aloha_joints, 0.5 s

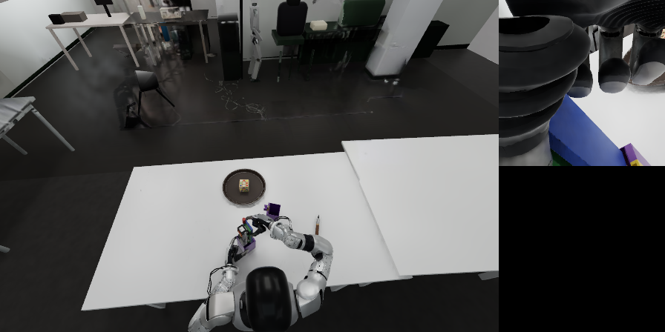R joints -59 -47 46 -33 32 58 11, 281 36 201, -26 67 -70, -92 -39 -3, 54, tips -10 -72 134, -12 -139 131, 4 -79 86, 19 -84 84, 33 -87 74. L joints 18 32 -36 -26 -6 16 35, 260 74 61, 50 -83 -26, 85 52 0, 69, tips -18 58 138, -20 142 132, -1 79 85, 14 83 83, 28 83 77. Camera -73 42 1062, 64 -2 -77, -6 -100 -2
[0.308, 0.564, -0.631, -0.446, -0.106, 0.280, 0.605, 0.80, -0.018, 0.058, 0.138, -0.020, 0.142, 0.132, -0.001, 0.079, 0.085, 0.014, 0.083, 0.083, 0.028, 0.083, 0.077, -1.036, -0.816, 0.798, -0.570, 0.557, 1.020, 0.195, 0.64, -0.010, -0.072, 0.134, -0.012, -0.139, 0.131, 0.004, -0.079, 0.086, 0.019, -0.084, 0.084, 0.033, -0.087, 0.074]

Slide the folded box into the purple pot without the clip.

[0.308, 0.564, -0.631, -0.446, -0.106, 0.280, 0.605, 0.31, -0.019, 0.058, 0.138, -0.020, 0.142, 0.132, -0.001, 0.079, 0.085, 0.014, 0.083, 0.083, 0.028, 0.083, 0.077, -1.008, -0.810, 0.836, -0.560, 0.519, 0.985, 0.177, 0.13, -0.010, -0.071, 0.134, -0.012, -0.140, 0.131, 0.004, -0.079, 0.086, 0.019, -0.084, 0.084, 0.033, -0.087, 0.074]
